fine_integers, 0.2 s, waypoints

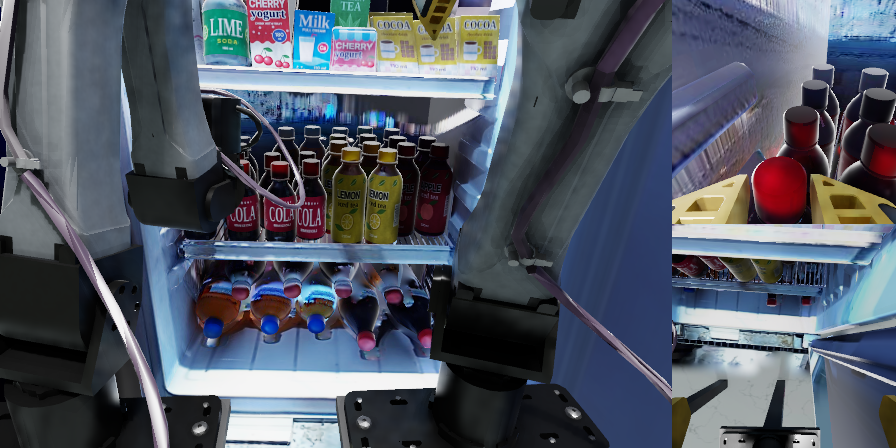R 187 -188 303, 47 3 -88, 2 -100 -2, 93. L 389 134 112, 94 32 -9, 32 -95 -2, 27. Camera -247 -2 280, 92 -11 -38, -10 -99 5
18745,-18792,30344,-30225,-165,-7616,9300,38864,13390,11224,-21357,-3234,-19478,2684

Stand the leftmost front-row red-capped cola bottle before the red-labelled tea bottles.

18743,-18788,30348,-30223,-167,-7617,9300,35250,13485,13673,-20448,-3309,-20296,980
